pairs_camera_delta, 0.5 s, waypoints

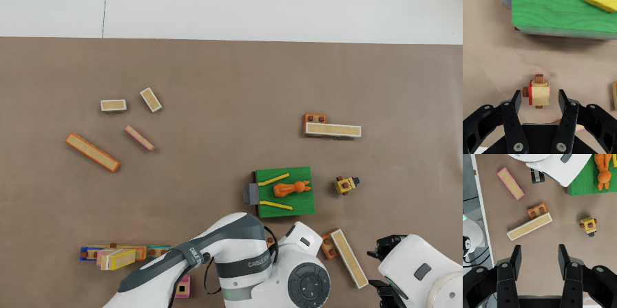R 261 207 538, -2 14 99, 2 -99 14, 47. L 111 256 791, -2 15 99, 99 -13 4, 60. Camera 864, 2 -15 -99

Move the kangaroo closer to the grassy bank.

R: position x=+0 y=+0 z=+0 grip=-1 | L: position x=-1 y=-1 z=-1 rotation rx=+0.2 ry=-0.1 rz=-0.2 grip=-40
